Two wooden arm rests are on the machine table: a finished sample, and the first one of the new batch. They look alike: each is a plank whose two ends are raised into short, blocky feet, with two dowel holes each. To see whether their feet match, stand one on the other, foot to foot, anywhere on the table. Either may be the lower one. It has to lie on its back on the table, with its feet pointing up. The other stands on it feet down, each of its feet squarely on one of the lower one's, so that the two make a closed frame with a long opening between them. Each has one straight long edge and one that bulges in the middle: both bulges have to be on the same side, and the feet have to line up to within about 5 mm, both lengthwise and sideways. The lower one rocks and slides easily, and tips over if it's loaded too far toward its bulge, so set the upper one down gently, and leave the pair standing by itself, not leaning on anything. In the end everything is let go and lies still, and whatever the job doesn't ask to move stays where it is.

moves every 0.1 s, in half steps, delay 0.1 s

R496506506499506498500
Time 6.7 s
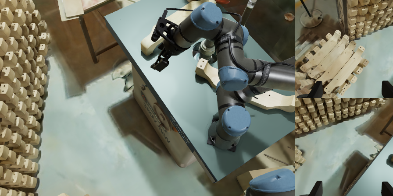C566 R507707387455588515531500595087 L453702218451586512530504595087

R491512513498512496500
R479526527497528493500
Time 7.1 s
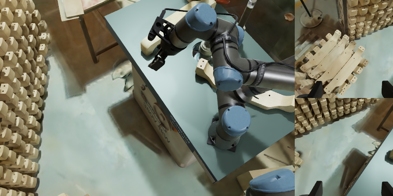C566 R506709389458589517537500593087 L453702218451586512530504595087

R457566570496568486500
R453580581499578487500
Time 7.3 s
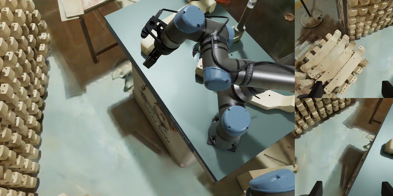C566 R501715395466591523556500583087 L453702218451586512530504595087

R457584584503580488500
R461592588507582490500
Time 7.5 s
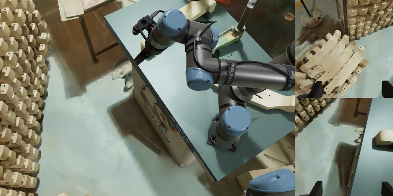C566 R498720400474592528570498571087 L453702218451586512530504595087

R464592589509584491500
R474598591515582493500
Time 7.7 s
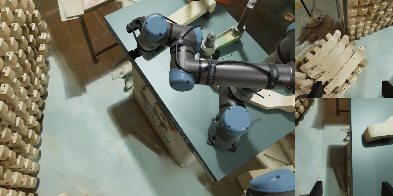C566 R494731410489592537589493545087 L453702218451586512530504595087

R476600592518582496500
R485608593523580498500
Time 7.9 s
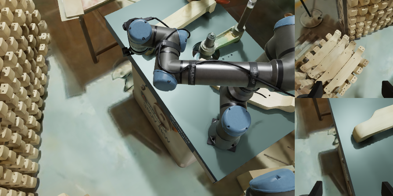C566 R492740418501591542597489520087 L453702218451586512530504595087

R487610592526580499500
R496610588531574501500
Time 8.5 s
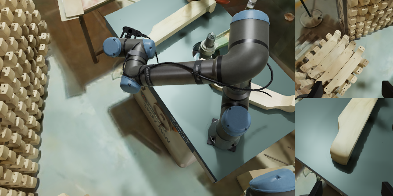C566 R490768441533577554588495453087 L453702218451586512530504595087

R504538529514522502500
R501516513507510501500
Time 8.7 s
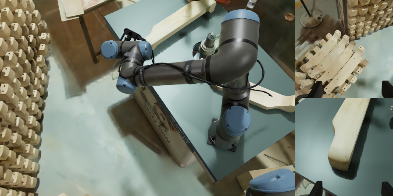C566 R491772444537575555584498446087 L453702218451586512530504595087

R501508506
hold
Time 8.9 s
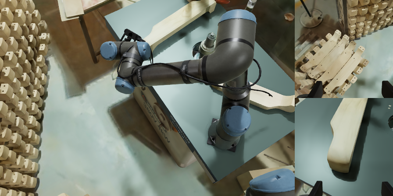C566 R491774446540573555581500442087 L453702218451586512530504595087

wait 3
R499506507500502500500
R500512515501506497500
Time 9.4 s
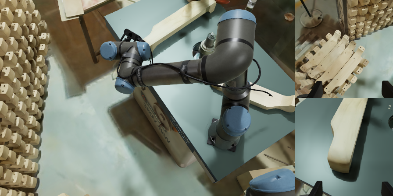C566 R491775446540573555581500442087 L453702218451586512530504595087

R504528533503512497500
R506538548503518497500
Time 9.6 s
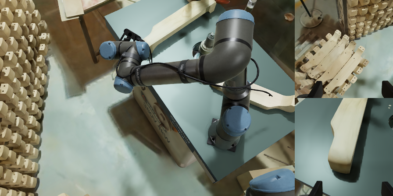C566 R491776447541573555580500440087 L453702218451586512530504595087

R511556567505526496500
R514566579505530496500
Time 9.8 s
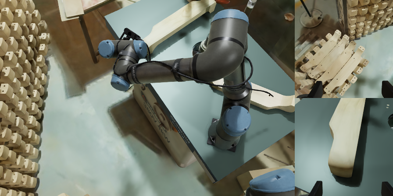C566 R492780452545572553576500436087 L453702218451586512530504595087

R529576577505526496500
R540574568503520497500
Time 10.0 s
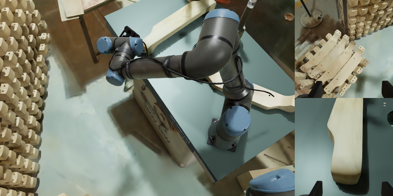C566 R493786459551570550570500429087 L453702218451586512530504595087

R547564549503514497500
R544556539501510497500
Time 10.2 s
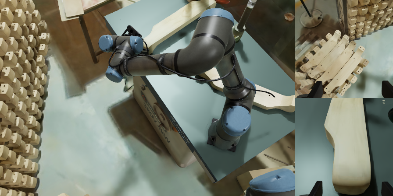C566 R495791464554569548567500426087 L453702218451586512530504595087

R534538526
R524528520500504500500
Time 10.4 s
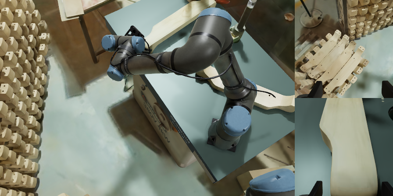C566 R500797468556569546564500423087 L453702218451586512530504595087

R512512508
R506506504
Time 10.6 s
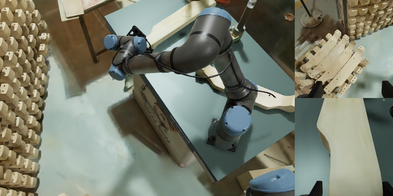C566 R502799469557569546563500422087 L453702218451586512530504595087

hold
hold
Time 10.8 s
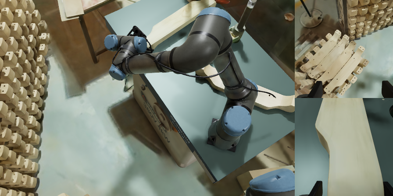C566 R502799470557569546563500422087 L453702218451586512530504595087

R502500499499500498460
R502500499499500498460
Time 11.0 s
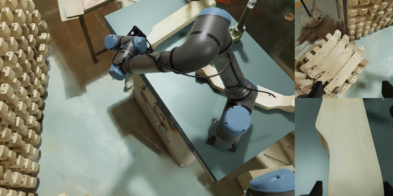C566 R502799470557569546563500422086 L453702218451586512530504595087

R502500499500500500460
R501500502500500500460
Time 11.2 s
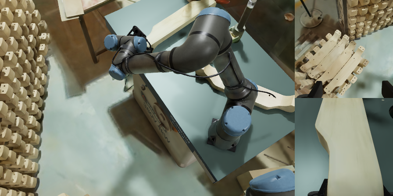C566 R502799470557568545563499422069 L453702218451586512530504595087

R500500500500500500460
R500498500500500500460
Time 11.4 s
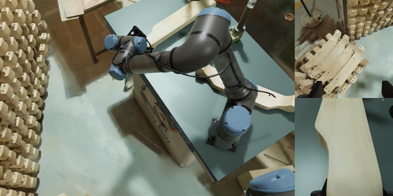C566 R502799470557568545563500422063 L453702218451586512530504595087

R500498500497500497460
R498496501493500494490
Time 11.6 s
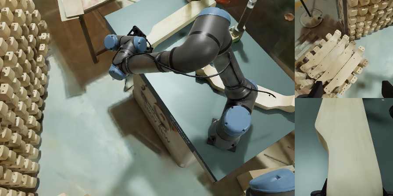C566 R502799470557568545563499422063 L453702218451586512530504595087

R493492503485500487490
R489488505479500483490
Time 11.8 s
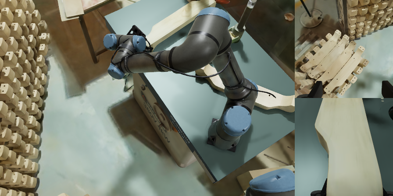C566 R502799470558568544563497422063 L453702218451586512530504595087

R484484508469500475490
R484482508462500471490
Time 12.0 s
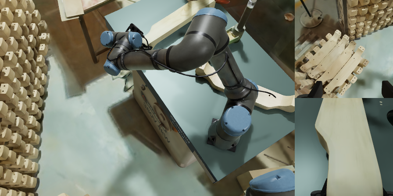C566 R501798470563568539562487423063 L453702218451586512530504595087

R481486511456500465490
R482490513456500465490
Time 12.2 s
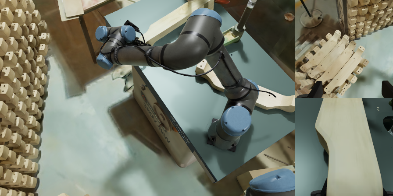C566 R499796471569565530560471425063 L453702218451586512530504595087

R483496516456500465490
R485496516458500466490
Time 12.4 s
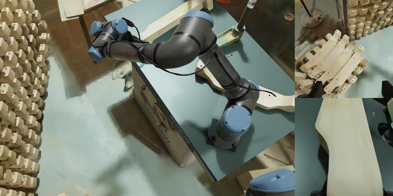C566 R497795472576561521556455431063 L453702218451586512530504595087

R487500515462500469490
R489502514468500473490
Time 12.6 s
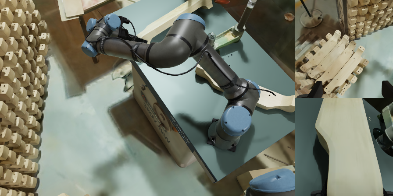C566 R496795474582555514550440437063 L453702218451586512530504595087

R493504510473500479490
R493504510476500482490
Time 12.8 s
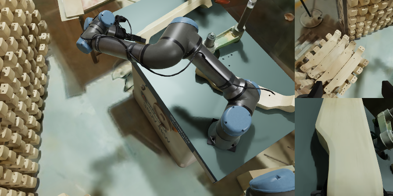C566 R495795475587549509545431444063 L453702218451586512530504595087

R496502506483500488490
R498502505490500492490
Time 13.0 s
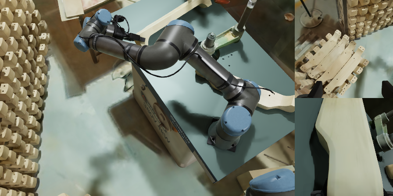C566 R494795476589545506542425449063 L453702218451586512530504595087

hold
hold
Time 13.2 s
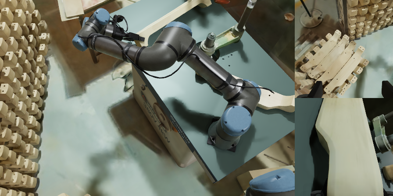C566 R494796476590544505540423451063 L453702218451586512530504595087

hold
hold
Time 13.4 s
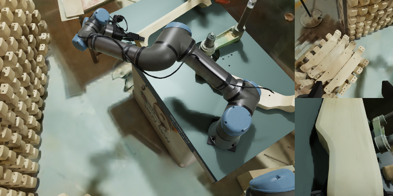C566 R494796476590543504540422451063 L453702218451586512530504595087

R500500500500500500517
R500500500500500500517
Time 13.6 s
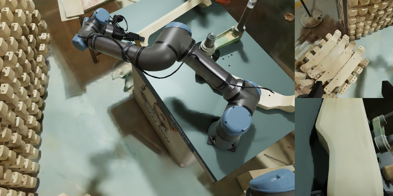C566 R494796476590543504540422451063 L453702218451586512530504595087

R500500500500500500517
R500500500500500500511
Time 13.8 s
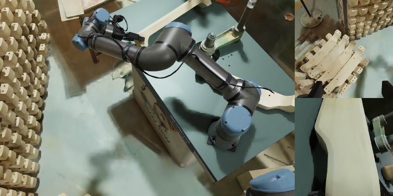C566 R494796476590543504540422451074 L453702218451586512530504595087

R491496500
R481492502
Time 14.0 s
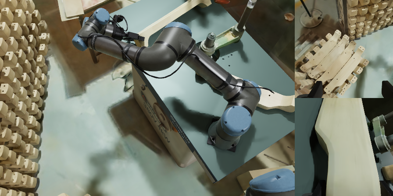C566 R494795476590543504540422451080 L453702218451586512530504595087

R463482501
R452478500
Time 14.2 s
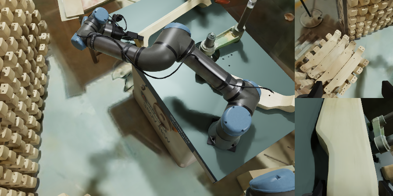C566 R492794477590543504540422451080 L453702218451586512530504595087

R447476500
R452480500
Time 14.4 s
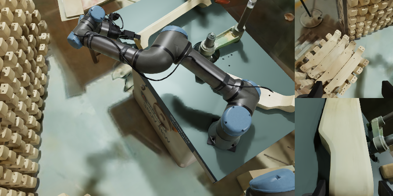C566 R488792477590543504540422451080 L453702218451586512530504595087

R460460514513500514500
R464440527525498526500
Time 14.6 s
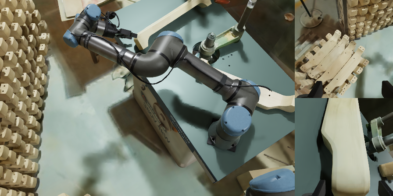C566 R484790477590543504540422451080 L453702218451586512530504595087

R490422535537498538500
R508420536540498539500
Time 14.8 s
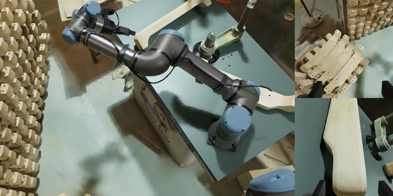C566 R481785480585551509547431445080 L453702218451586512530504595087

R545434526542500543500
R559442523540502543500
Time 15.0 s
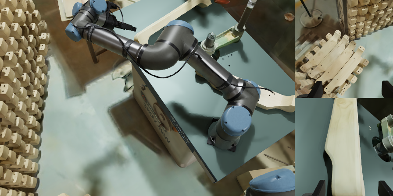C566 R482778483578560516555445437080 L453702218451586512530504595087

R584466521541502547500
R589480525542504549500
